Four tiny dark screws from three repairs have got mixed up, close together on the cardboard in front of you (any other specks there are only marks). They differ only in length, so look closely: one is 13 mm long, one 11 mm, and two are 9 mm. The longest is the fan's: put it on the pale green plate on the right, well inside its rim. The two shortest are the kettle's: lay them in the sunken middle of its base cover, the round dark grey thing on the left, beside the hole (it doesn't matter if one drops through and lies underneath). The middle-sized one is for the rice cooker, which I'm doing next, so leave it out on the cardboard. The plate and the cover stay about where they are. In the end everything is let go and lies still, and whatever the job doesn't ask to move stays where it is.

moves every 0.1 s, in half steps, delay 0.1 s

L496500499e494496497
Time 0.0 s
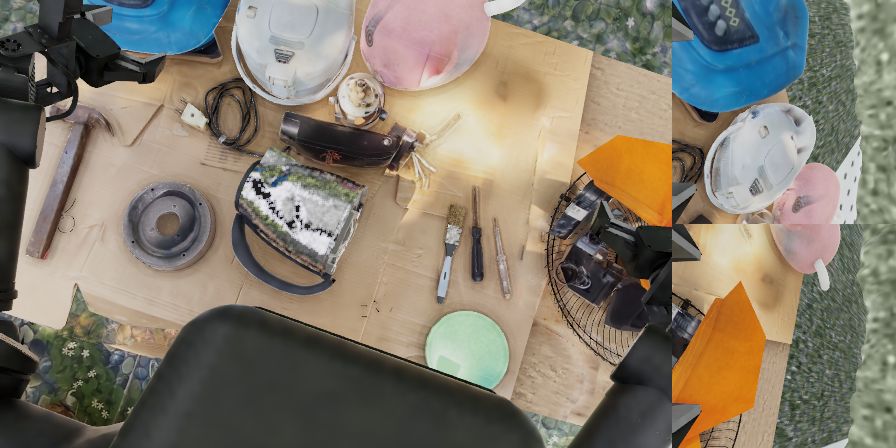C579 R608690298507558581600500491107e553656187 L429690363554558561575501433107e398646244

L481500493502500507500e477488492
L464500485503502514500e453472485
L456498477503504517500e432456481
L453500468502506521500e418438482
L458502460500510525500e411420486
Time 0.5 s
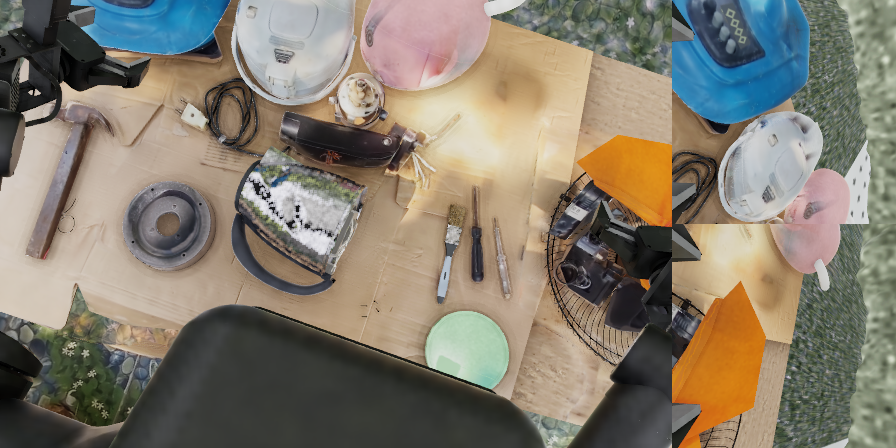C579 R608690298507558581600500491107e553656187 L420688360549561563573510433107e388637243

L472506451496514527500e411404495
L489514442493516524500e417390509
L507526432489518523500e427380524
L522542416482520522500e444380541
L535552403479520519500e461384557
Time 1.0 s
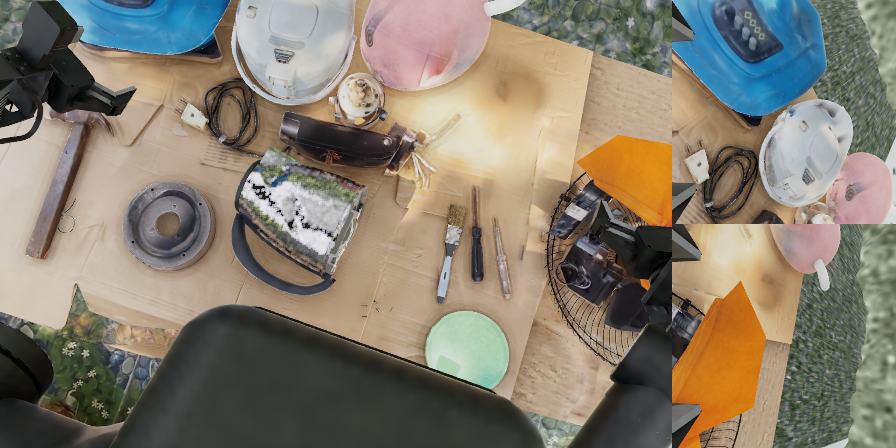C579 R608690298507558581600500491107e553656187 L420690347543572554562519424107e370613247

L542562390476518516500e482394571
L542572376471516516500e500410581
L537574369469514515500e514430583
L533570371471510513500e524450582
L525562376472508512500e530466576
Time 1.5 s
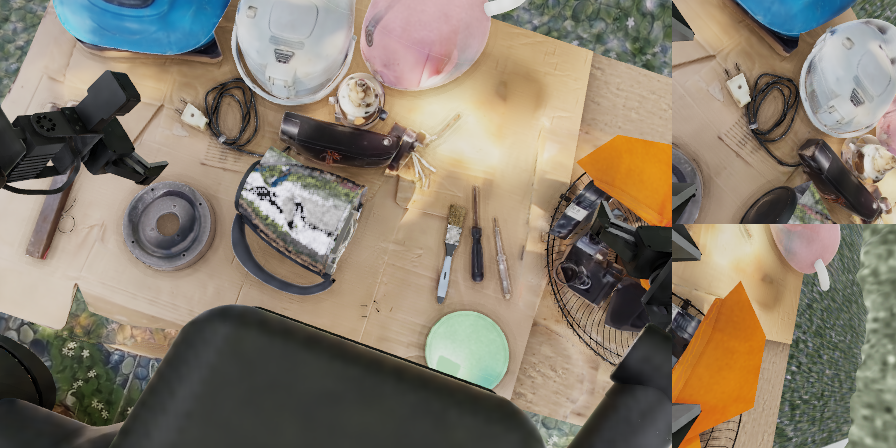C579 R608690298507558581600500491107e553656187 L430705320538586533553508416107e368592264

L519552388475508512500e531480563
L508536419482506510500e525490546
L506520450490504504500e516496527
L502508477e506498511
L500504492
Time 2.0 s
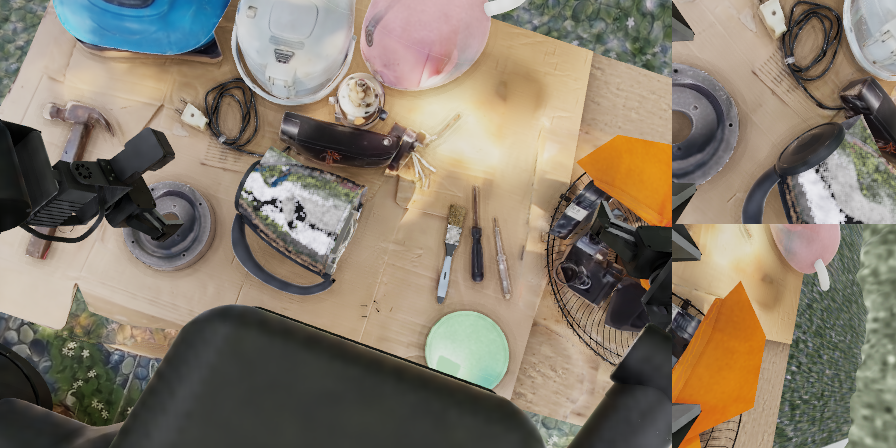C579 R608690298507558581600500491107e553656187 L433713303534592520550500413107e373588275

hold
hold
hold
hold
R480500483496492499500
R460500467494486497500
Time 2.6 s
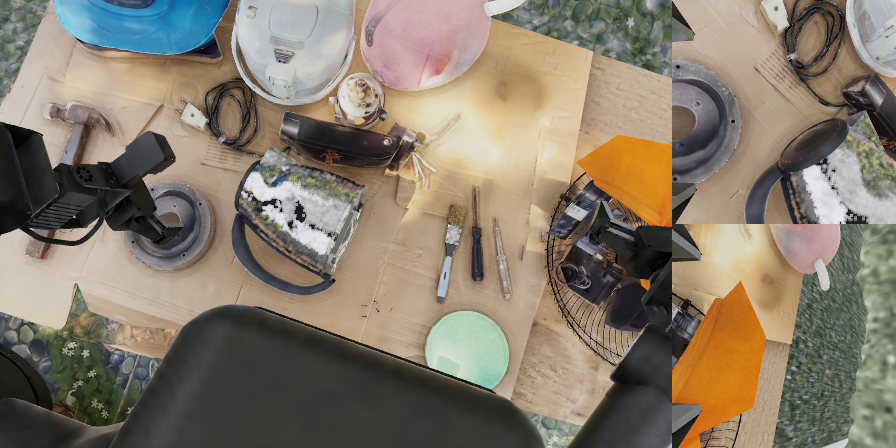C579 R607690297505559581600500494107e554655183 L433713303534592520550500413107e374588276

R435504443489476495500
R415508427486470495500e533468399
R405514417483466495500e540458389
R402520408479462493500
R399524411481464493500
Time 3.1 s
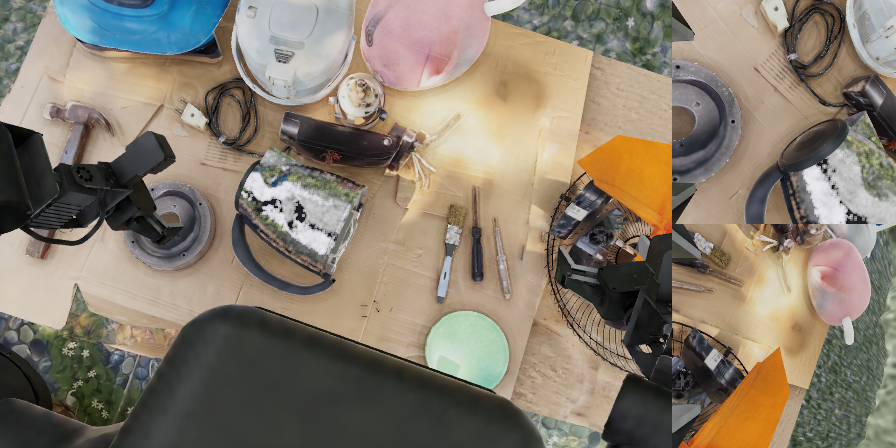C579 R586691280487568572598496521107e559649165 L433713303534592520550500413107e374588276

R401526413483464495500
R399532411482464496500
R404534413483464495500
R402540414483464495500
R404544416482464496500
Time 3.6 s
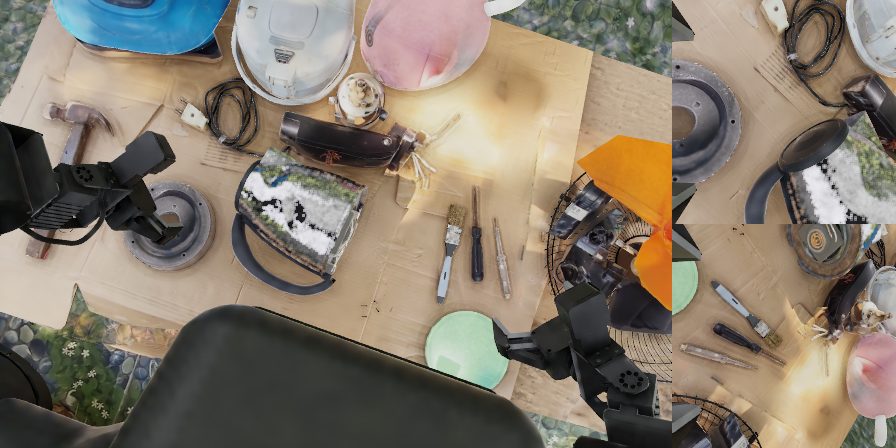C579 R562698259472578555586495551107e563638149 L433713303534592520550500413107e374588276

R412544424484468496500
R422544431484470496500
R438536446489478497500
R454528461491482497500
R468522472494490500500
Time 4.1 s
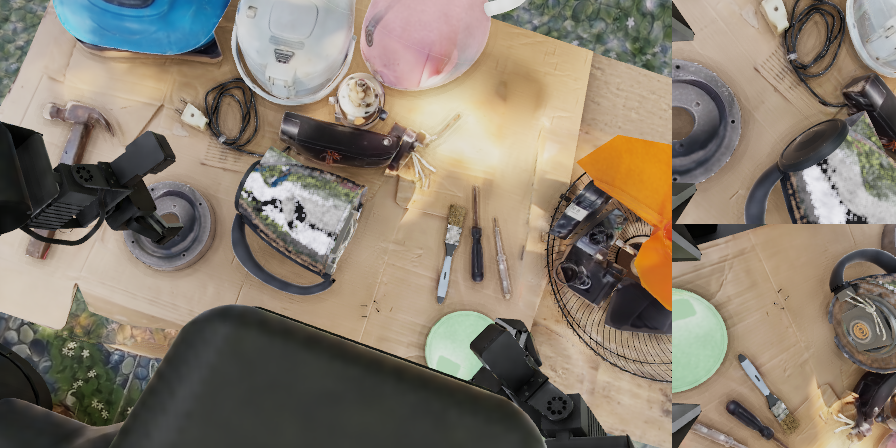C579 R544708243464585538571499570107e567631143 L433713303534592520550500413107e374588276

R477516481
R490510487
R496504493
hold
hold
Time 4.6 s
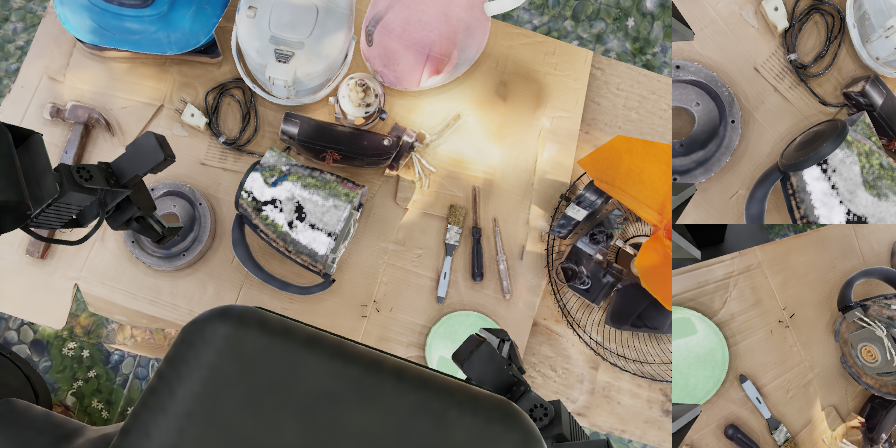C579 R542710242463585537571500571107e568632144 L433713303534592520550500413107e374588276

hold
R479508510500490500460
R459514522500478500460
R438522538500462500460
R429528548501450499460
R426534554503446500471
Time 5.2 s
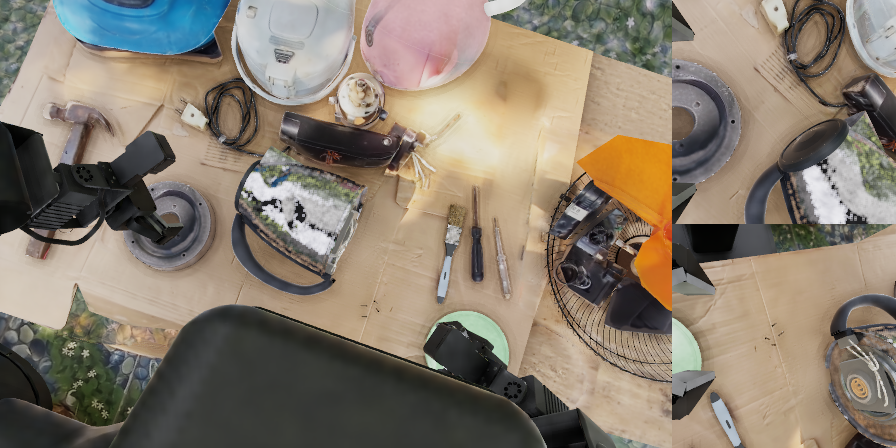C579 R530715246455585526551501586053e572638155 L433713303534592520550500413107e374588276

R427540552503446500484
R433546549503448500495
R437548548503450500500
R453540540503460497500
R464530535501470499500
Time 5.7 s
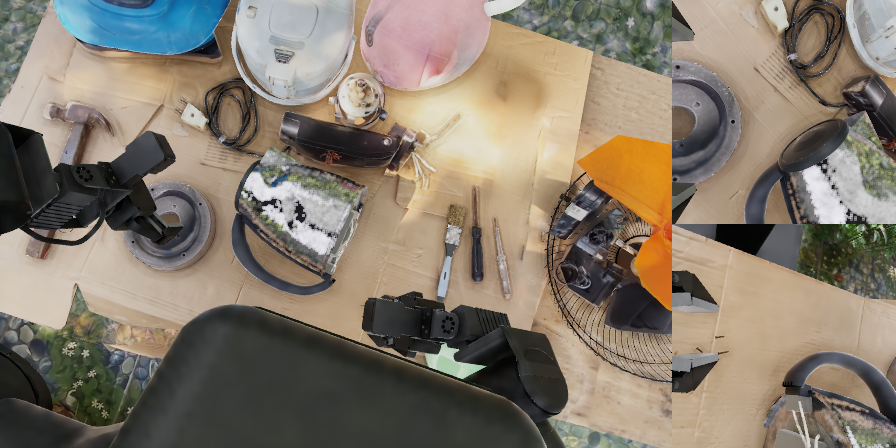C579 R514726256448585504509500600036e574649178 L433713303534592520550500413107e374588276

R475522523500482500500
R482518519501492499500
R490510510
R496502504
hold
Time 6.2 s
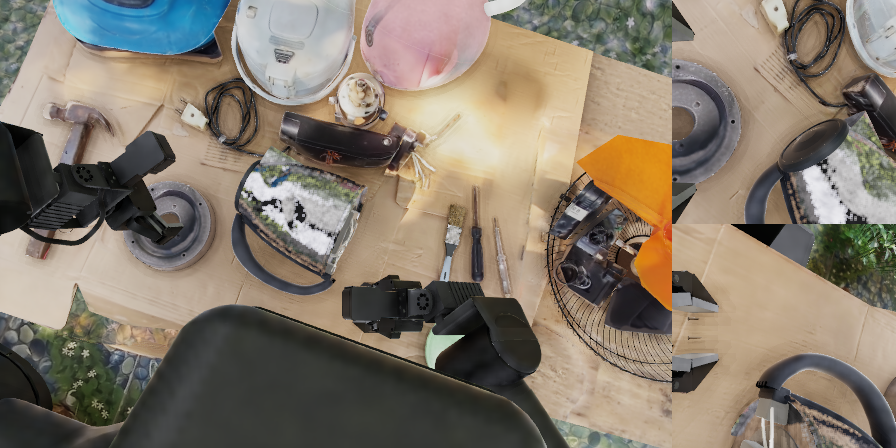C579 R509730260448585500500500600036e571652187 L433713303534592520550500413107e374588276

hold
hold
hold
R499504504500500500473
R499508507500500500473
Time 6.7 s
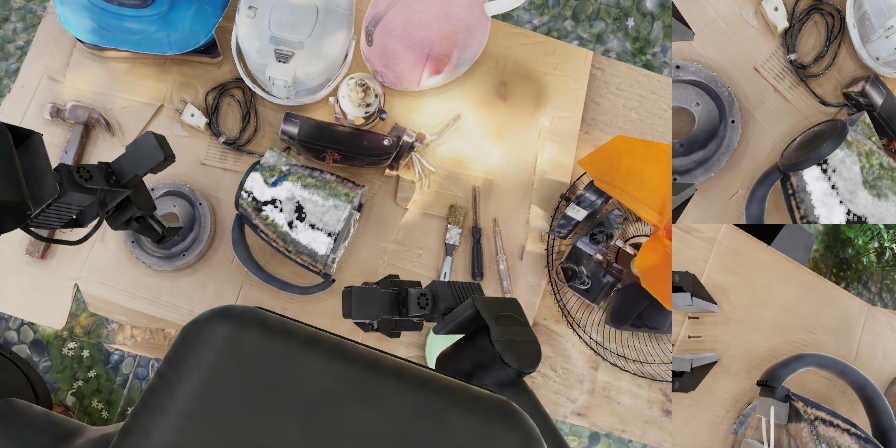C579 R509730260448585500500500600027e571652187 L433713303534592520550500413107e374588276

R499508507500500500482
R499510504
R499512501
R499508499
hold
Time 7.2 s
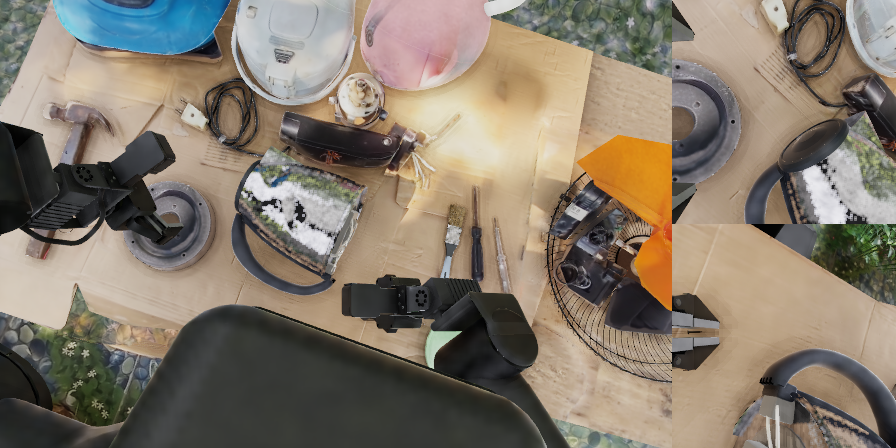C579 R510733261448585500500500600008e571652189 L433713303534592520550500413107e374588276

hold
R497502500
hold
hold
R500502500
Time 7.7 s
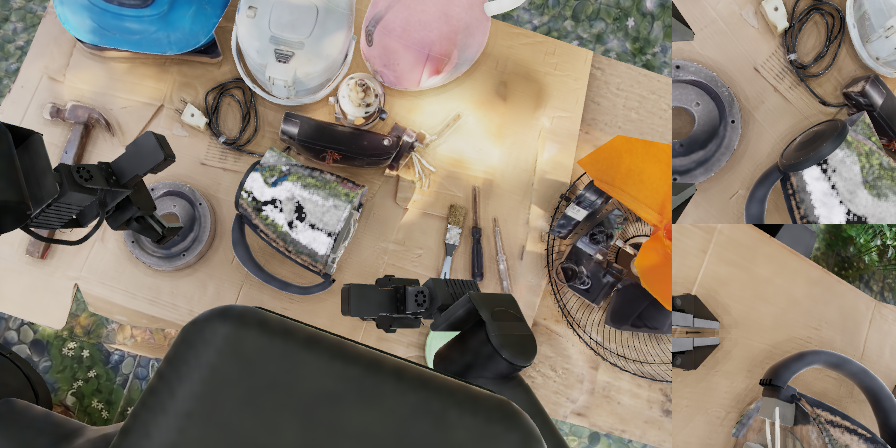C579 R509733261448585500500500600008e570652189 L433713303534592520550500413107e374588276

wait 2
R500502500
hold
R500504500
hold
R500500500
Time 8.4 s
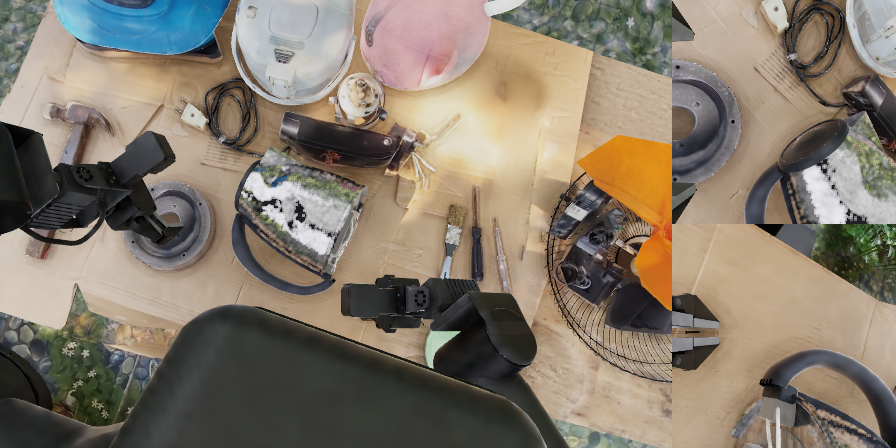C579 R509733261448585500500500600008e570652189 L433713303534592520550500413107e374588276

hold
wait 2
R500500500500500500495
R500500500500500500495
hold
hold
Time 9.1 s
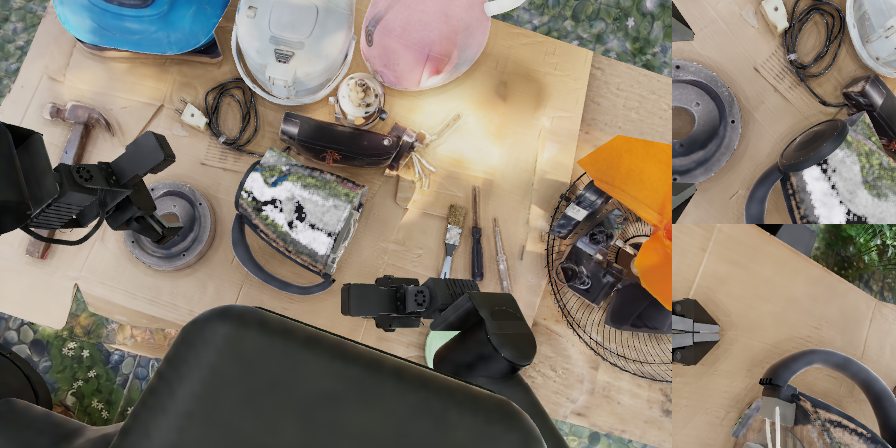C579 R509733261448585500500500600001e571652189 L433713303534592520550500413107e374588276

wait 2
R500494500
R500486500
R515472493
R534462485
R549464478
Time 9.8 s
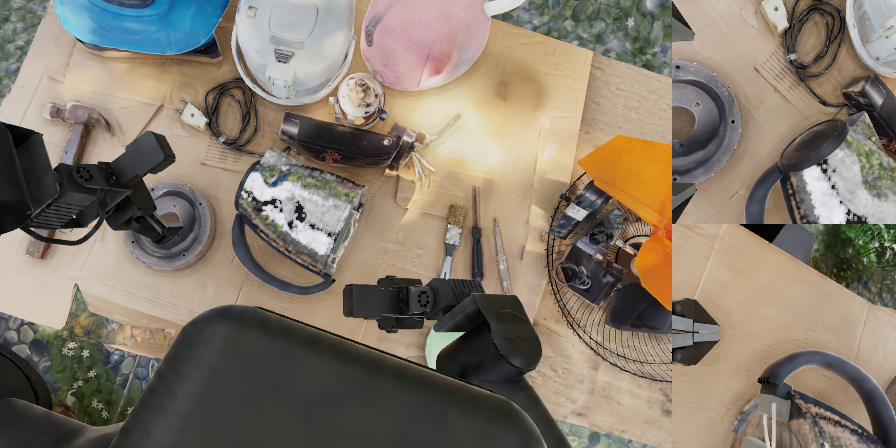C579 R512728260448585500500500600001e573651186 L433713303534592520550500413107e374588276

R556466473
R536482482
R514494494
R499498499
hold
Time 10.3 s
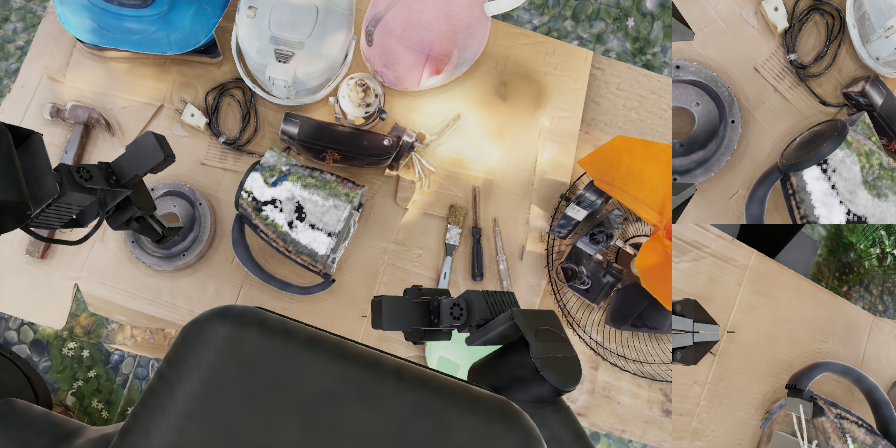C579 R520723256448585501501500600001e581645178 L433713303534592520550500413107e374588276

hold
R525492488500506500500
R549484478500512500500
R587484462500528500500
R608484451500538500500
R616502443497540497500
R608516443497538497500
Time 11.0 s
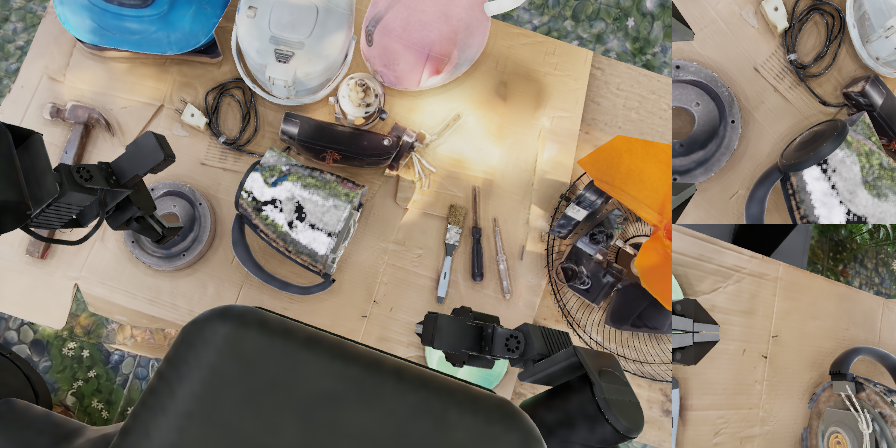C579 R543721247450585516529499596001e586637166 L433713303534592520550500413107e374588276

R578534456497530500500
R553546468497522500500
R528540483497514500500
R515534490499506499500
R506518500
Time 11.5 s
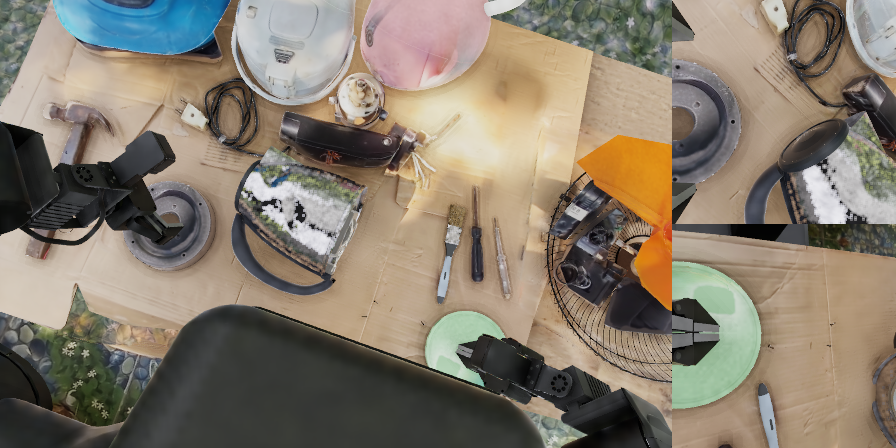C579 R553729241452585522542500591001e587632159 L433713303534592520550500413107e374588276

R501506501
hold
hold
hold
R500500503500500500509 L515496476499508501460
R500498503500500500509 L529492453499516504460
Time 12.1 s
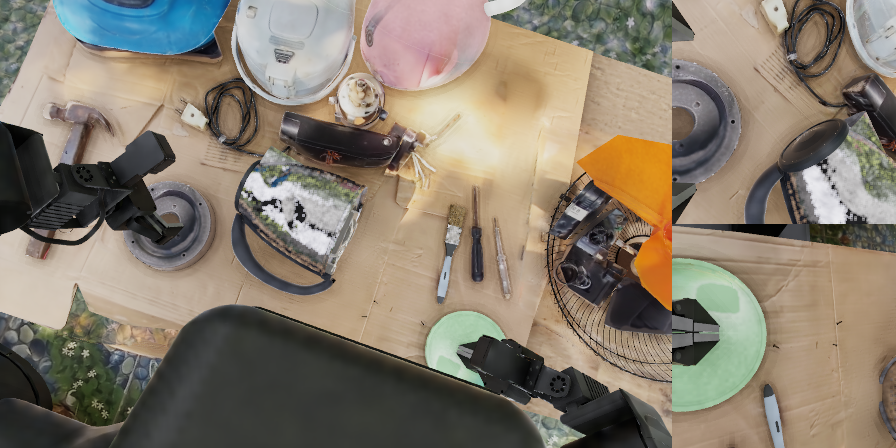C579 R553730242453585522542500591003e587633160 L434713301534592519548500412099e375588277

R500496500500500500507 L551490424497524506460
R500496500 L563488405497530506460
R501484499 L576488392496536504470
R501474499 L579490390494538506482
R513450493500500500540 L586494391494526503494
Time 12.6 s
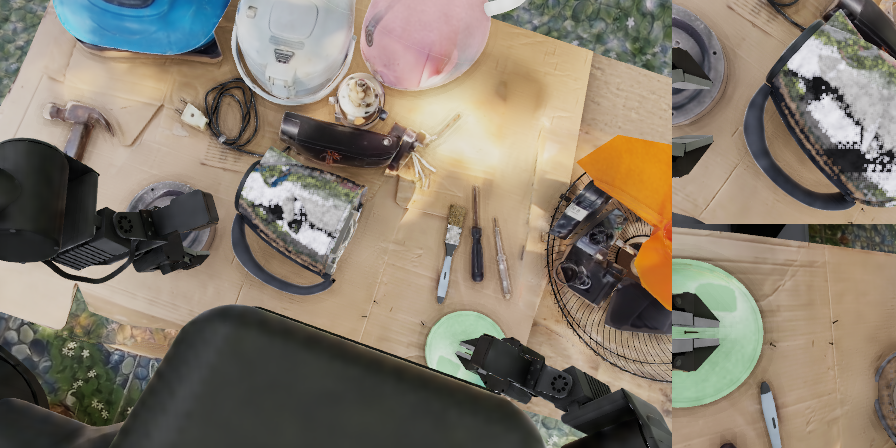C579 R553727242453585522542500591010e588630158 L449710280532594510524502403037e385590288

R525432485500500500540 L591498394496516501500
R548436479500500500540 L600506402494510500500
R559446473499500499521 L610510412494506500500
R556464473499500499509 L620516433497512500500
R543476478 L626518444497520500500
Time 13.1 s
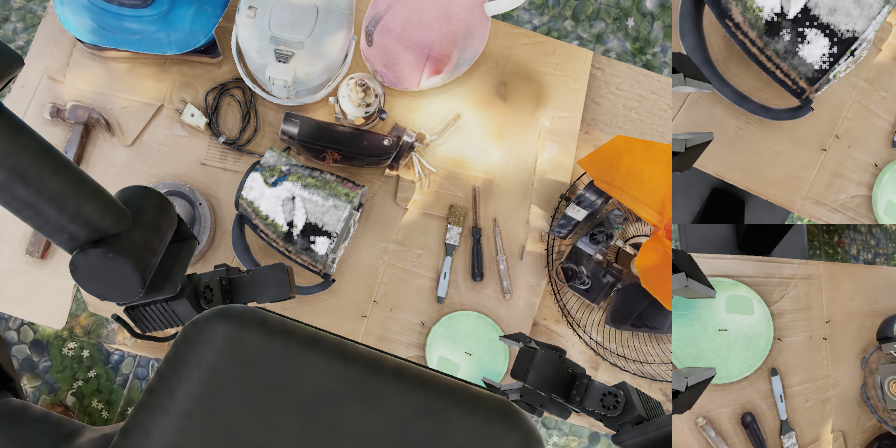C579 R564711238452585523542499591061e595619154 L478712259530595505514501401036e416603302

R527492484 L631514465500530503500
R510498493 L634510476500538506500
R500500497 L637512496501540504500
L636514512503538503500
L611536523503534506500
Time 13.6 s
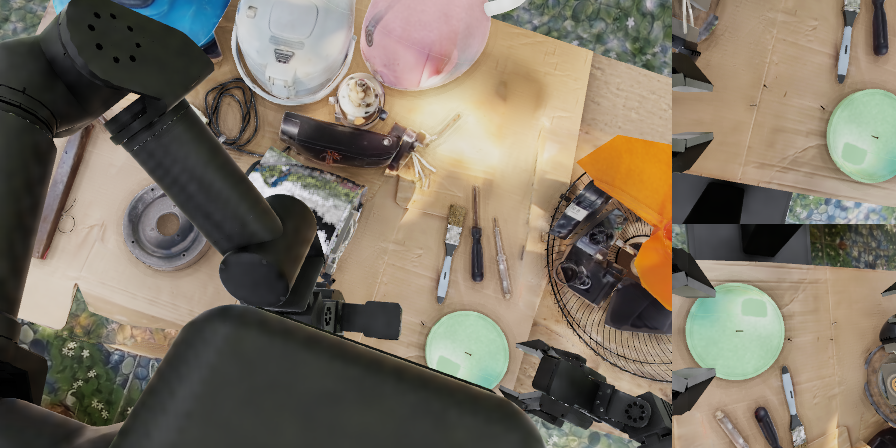C579 R566711236452585523542500591061e596616152 L507716255525597496486500401036e447609304

L588556527503532506500e581528467
L553558526504524504500e540542470
L530552512500514503500
L514540505500510503500
L507530507
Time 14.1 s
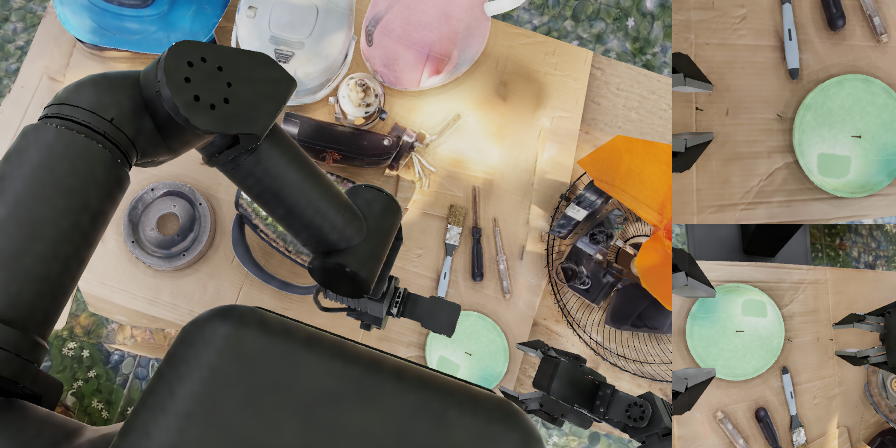C579 R566711236452585522542500591061e596616153 L521729261521598493466501406036e462614299

L501518504e486528492
L499508501e482522496
L499502496
hold
hold
